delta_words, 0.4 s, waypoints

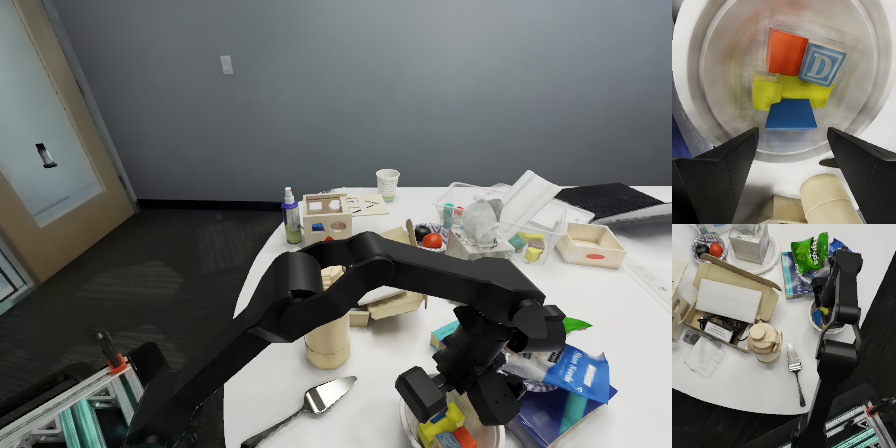R 144 506 280, -22 97 6, -84 -15 -52, 62. Camera 573, -2 52 85, 100 4 0

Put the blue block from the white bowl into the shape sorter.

R left 2 down 15 away 1 tipaway 0 close 1
